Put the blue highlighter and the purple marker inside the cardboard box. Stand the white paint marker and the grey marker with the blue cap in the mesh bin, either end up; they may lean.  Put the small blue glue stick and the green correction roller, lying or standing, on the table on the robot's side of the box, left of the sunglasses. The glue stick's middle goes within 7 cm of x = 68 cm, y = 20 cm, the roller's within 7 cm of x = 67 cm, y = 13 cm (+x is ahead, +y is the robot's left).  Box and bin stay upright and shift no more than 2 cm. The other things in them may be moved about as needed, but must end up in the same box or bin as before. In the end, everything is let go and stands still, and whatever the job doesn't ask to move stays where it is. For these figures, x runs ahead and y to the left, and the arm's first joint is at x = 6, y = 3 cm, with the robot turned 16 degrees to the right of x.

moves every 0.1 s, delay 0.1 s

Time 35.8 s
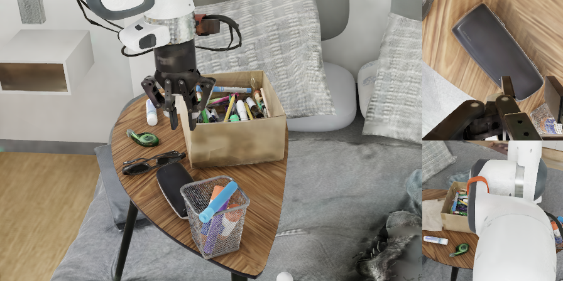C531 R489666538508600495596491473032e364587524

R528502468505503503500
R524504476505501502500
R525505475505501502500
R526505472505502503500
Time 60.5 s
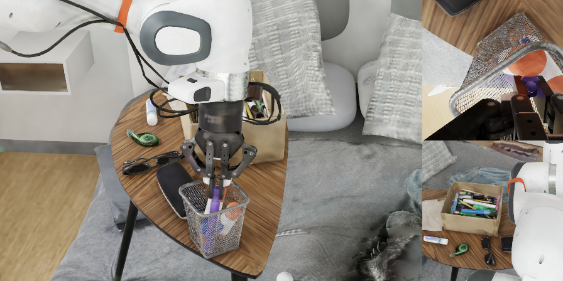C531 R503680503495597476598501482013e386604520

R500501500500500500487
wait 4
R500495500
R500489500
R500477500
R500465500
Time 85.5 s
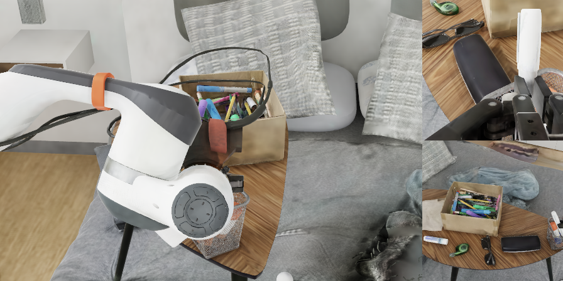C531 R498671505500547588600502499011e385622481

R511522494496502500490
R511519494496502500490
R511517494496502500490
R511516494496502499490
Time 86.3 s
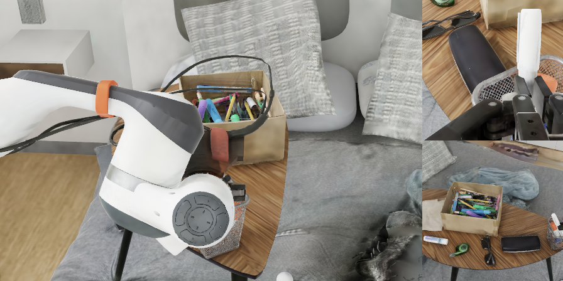C531 R499676504501549587600502498011e386624481

R506503498
R504500497
R502499497
R500499498
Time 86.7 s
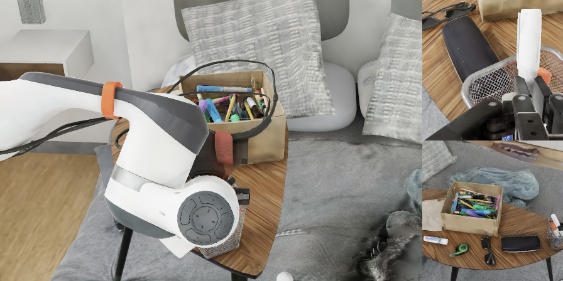C531 R501677504501550586600501498011e387625481

R498499500
R498499501
R497499501
R497499501
R497499501
R497499501
R498499501
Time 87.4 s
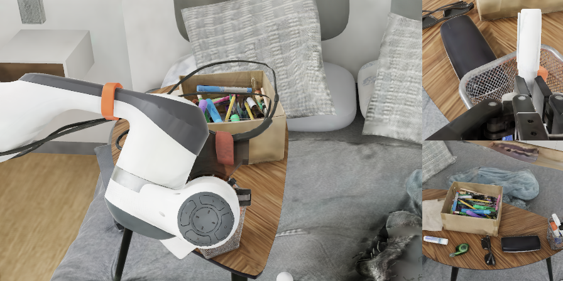C531 R501677503502550586600501498011e387625481

R498499501
hold
hold
hold
R499499500500501501514
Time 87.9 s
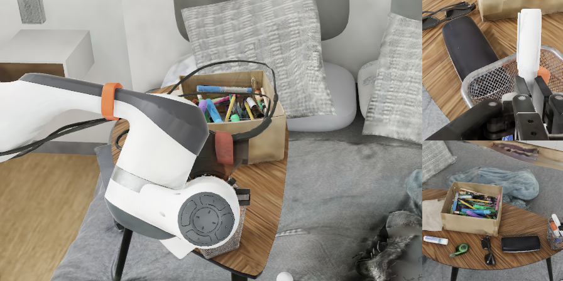C531 R501677504501550586600501498011e387625481

R499499500500501501513
R499499500500501500513
R500499500500500500505
hold
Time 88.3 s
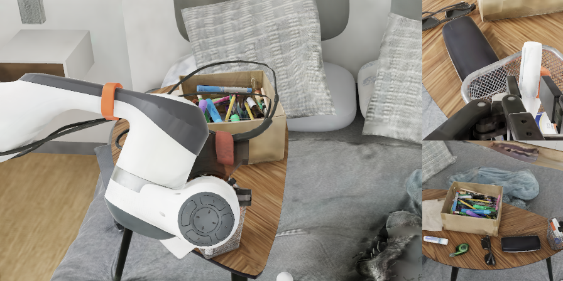C531 R501677504501550586600501498024e387625481

hold
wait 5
R499487492499498497500
R499474483497496495500
R500464491494492489508
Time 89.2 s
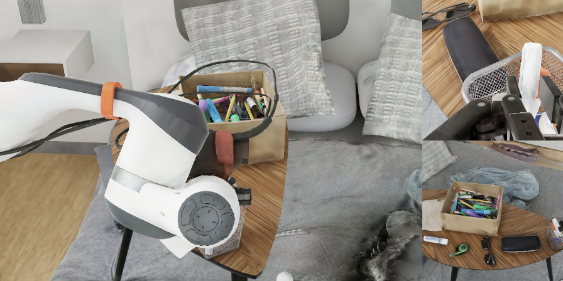C531 R500674502501551586600500499024e387625482

R502460503491488484508
R503469523489485482506
R504478537488484481500
R503489533490487485500
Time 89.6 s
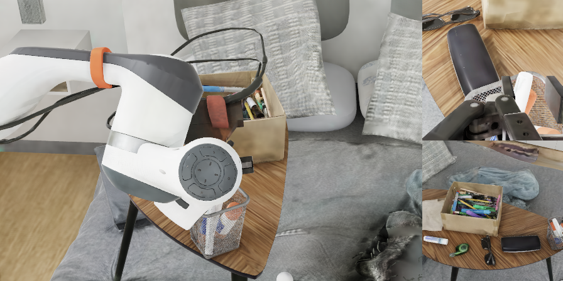C531 R501662506499557582599486511032e387622484

R503496535490487484500
R502500535490487483500
R501502527492490486500
R500502531490489485500
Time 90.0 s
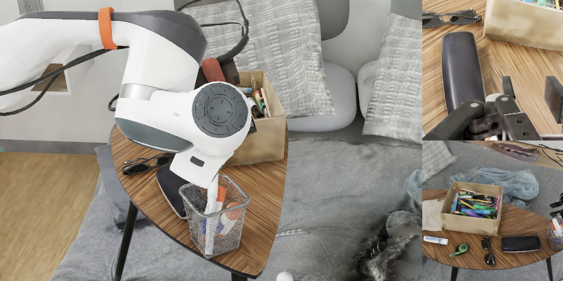C531 R502659518498564577594475524032e387616490

R500502534489488483500
R500503528491490485500
R499503533490489484500
R499503535489487483500
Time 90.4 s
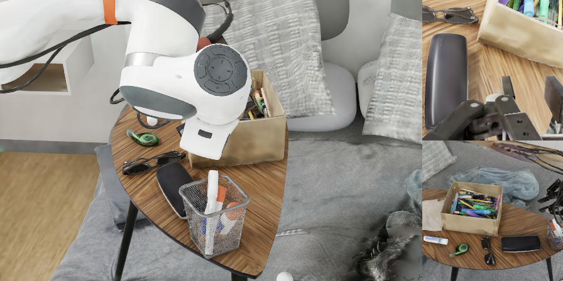C531 R503658527499569572588466534032e385611494

R499504528491489485500
R499504532490489485500
R500504535489488483500
R500504527491489485500
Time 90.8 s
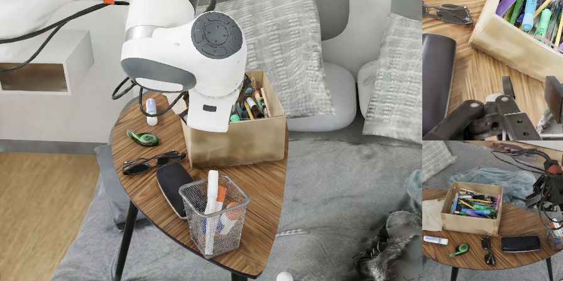C531 R503657537501574567579459546032e383605499

R499504531490488484500
R500504534489487483500
R500505527491489485500
R500505531490488484500
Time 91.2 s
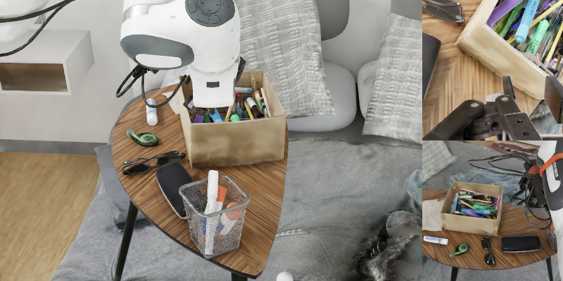C531 R503657548504579561567453557032e381601504

R500505534490487483500
R500504527491489485500
R500504531490489484500
R501504534490487482500
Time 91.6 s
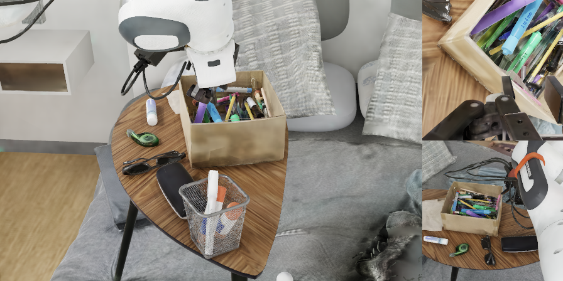C531 R504658559508583555554450567032e379598509

R500504527491489485500
R499505531490488484500
R500506533490487483500
R501505527491489485500
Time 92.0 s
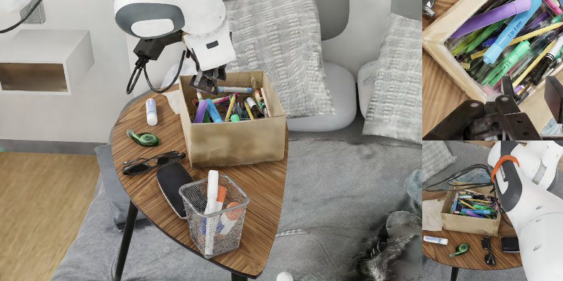C531 R504659571515586548538450578032e377595514

R500506531491488484500
R501506534490486483500
R501505527491488485500
R500506531491487485500
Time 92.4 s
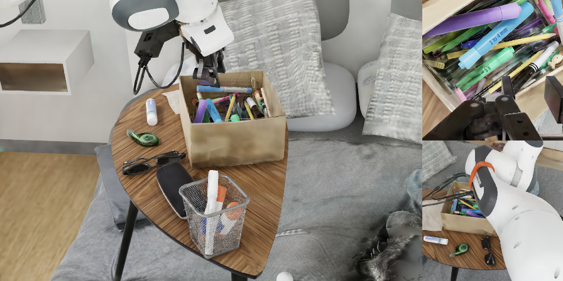C531 R504660580521587544525452584032e376594517

R501506534490486483500
R501505527492488485500
R500508531491488484500
R500509533490486483500
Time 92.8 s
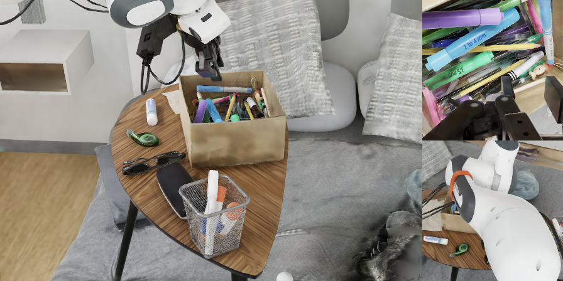C531 R504663592529587539508457590032e376594522

R500508526492488486500
R499511528491488486500
R500512525491488485500
R501514524492488485500
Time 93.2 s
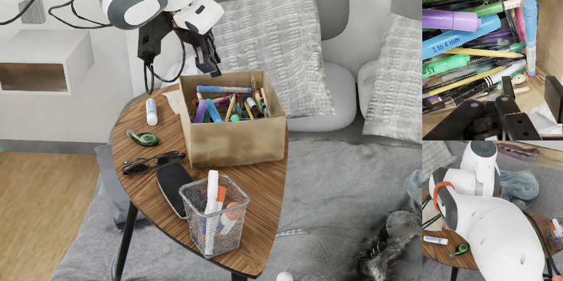C531 R504666602536586535493465593032e376594525

R501511517494491489500
R501512511495492491500
R502512506495493492500
R502513505496493492500
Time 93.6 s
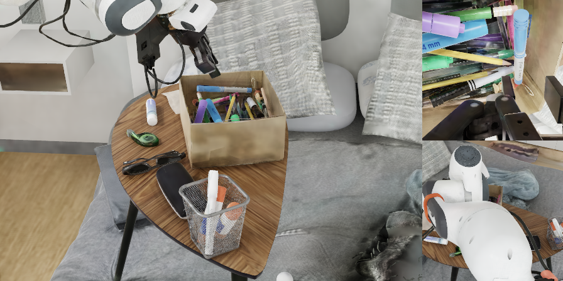C531 R503669607540585534485469594032e376594527

R501513506496494492500
R501512507497494493500
R500511507497494494500
R501510506497494494500
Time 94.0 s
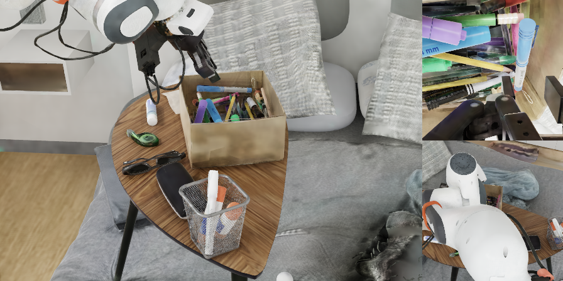C531 R502672608543584533481473594032e376594528

R501510506497495494500
R502509506497495494500
R502506505498496495500
R503504504499497496500
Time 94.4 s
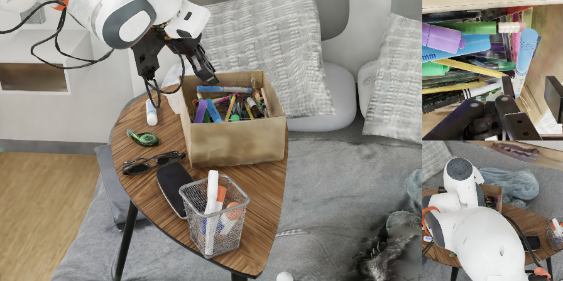C531 R501675609545584532477476594032e376594529

R503502503500497497500
R503501502500497497500
R503501503500497498500
R503502502499497498500
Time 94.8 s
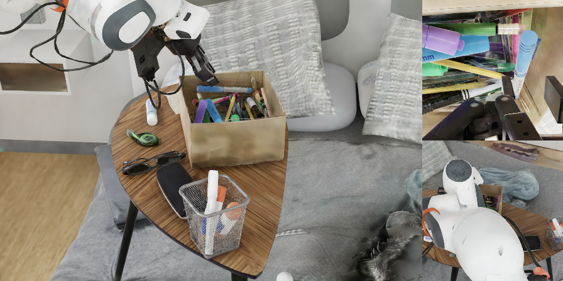C531 R502675609545583532476476594032e376594529

R502502502499498498500
R502502502
R501502502
R501501502
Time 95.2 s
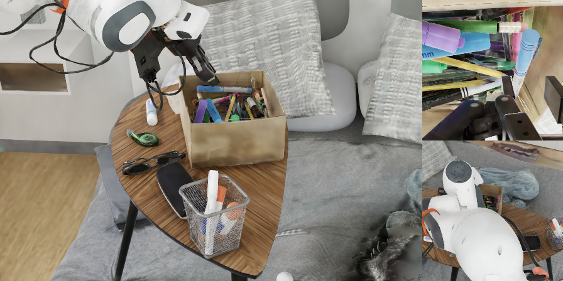C531 R502675609546583532475477594032e376594529

hold
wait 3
R499507501501499500500
R497515503
R495520503
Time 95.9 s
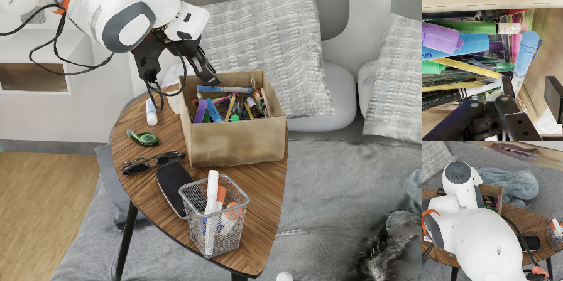C531 R502676610546582533474478594032e377595530

R494521503500498500500
R494517502
R495512501
R496506500
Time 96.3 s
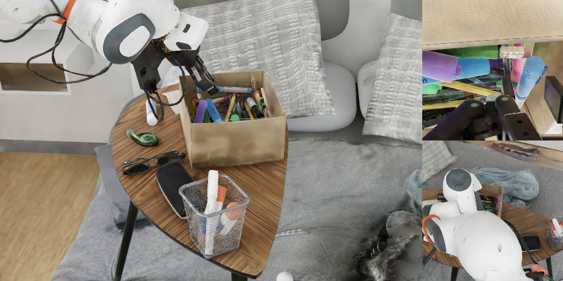C531 R501682611546582534472477593032e378596530

R497503499
R497501499
R497500499
R497500499500501500468
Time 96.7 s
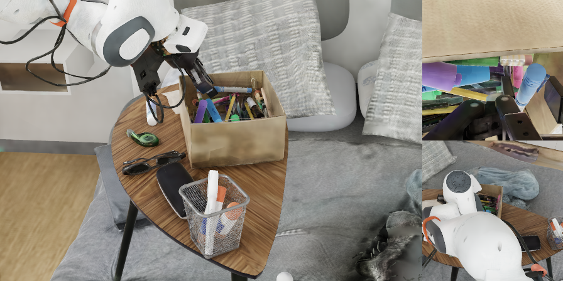C531 R501683611546582534472477593032e378596530

R497500499500501500468
R498500499500501500471
R498500499500501501480
R498499499500501501489
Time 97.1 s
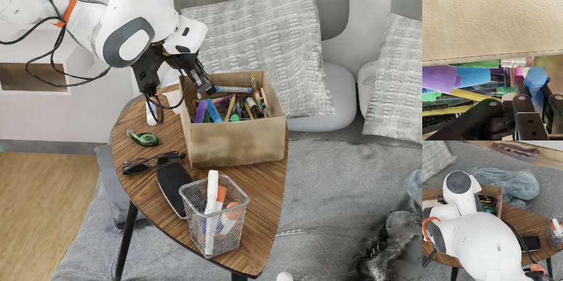C531 R501683611546582534472477593010e378596530

R498499499500501501489
R498499499500501501489
R498499499
R498499499
R498499499
R498499499
R497495498
R497490498
R495480496
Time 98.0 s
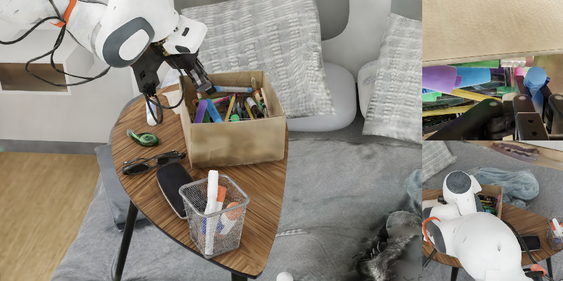C531 R500683611546582534473477593010e378596530

R494471495
R493460493
R492453491
R494464492
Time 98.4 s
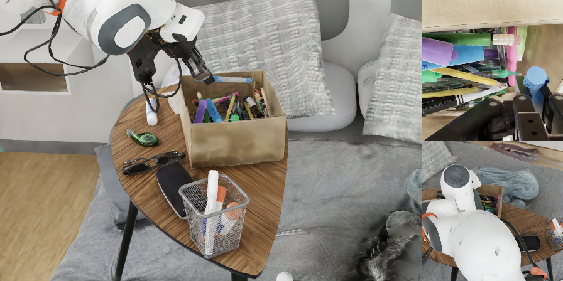C531 R499673610547582533475477594010e374593529

R496478494
R498492497499497500490
R500501499500496501490
R501503499500496501490
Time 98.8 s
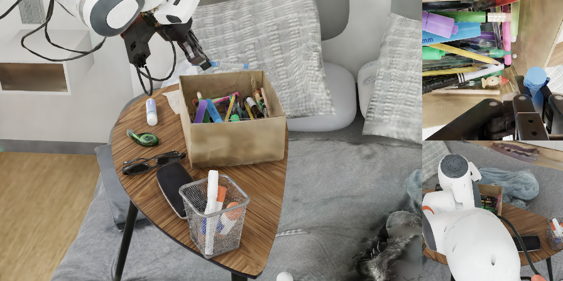C531 R498667609547582532475478594010e370590529

R501502500500496500490
R502501500500497500490
R502501502
R502501503
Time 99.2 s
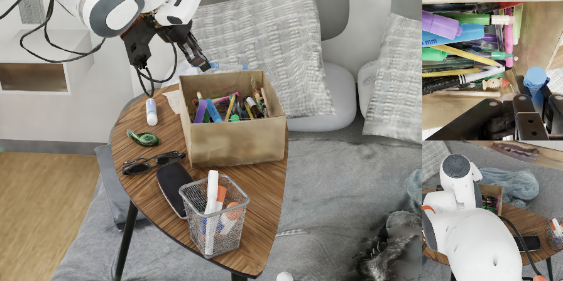C531 R498667608546583532473478594010e370590528

R502501503
R502501502
R503500501
R503499501
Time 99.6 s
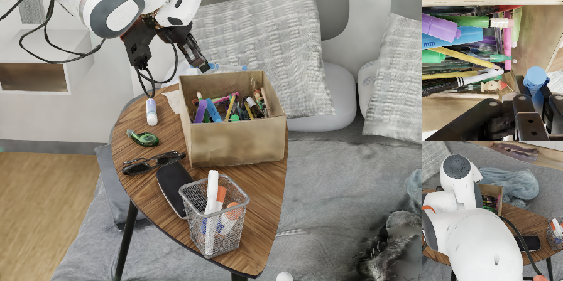C531 R497668608545583533472478594010e370590528

R503498501
R502498501
R502499501
hold
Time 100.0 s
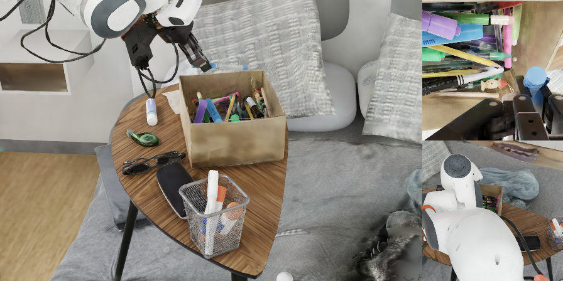C531 R498668608546583533472478593010e371590528

hold
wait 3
R499487493502505505490
R498474486505510510490
R497465473507515515490
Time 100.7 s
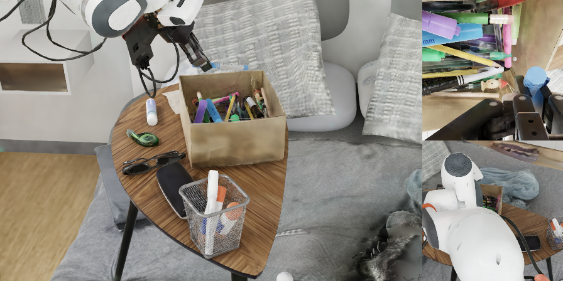C531 R498666608543584534476475594010e370590528

R496462461508518517490
R494466454508519518490
R492472452507520518490
R492481463505516513490
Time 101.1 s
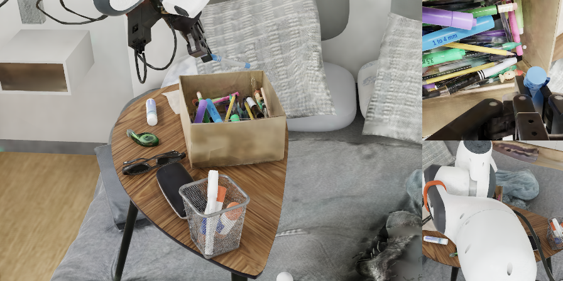C531 R499657598534587535493465593010e369589525

R492485464505516513490
R491487462506517515490
R491489467505515513490
R493488461505516513490
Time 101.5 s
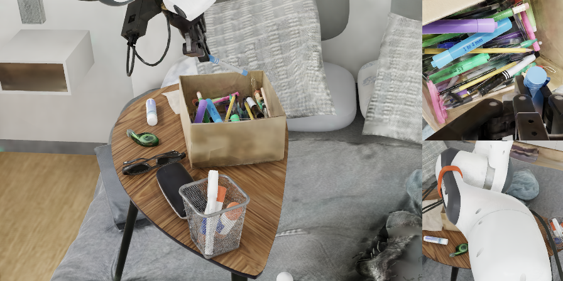C531 R497653588527589537510459591010e368588523

R493487457505518515490
R493489463504516512490
R494489460504516513490
R493489458505518515490
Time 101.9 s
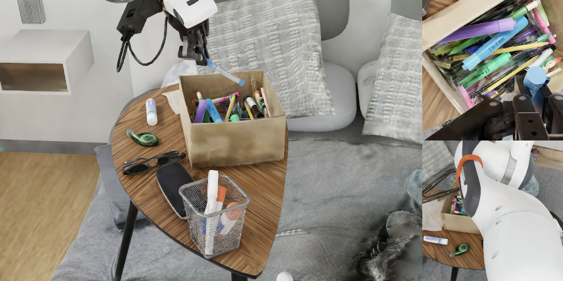C531 R497650577520590539526456586010e368589520

R493491464504516513490
R495491461505517514490
R495492458506518515490
R496495466505515513490
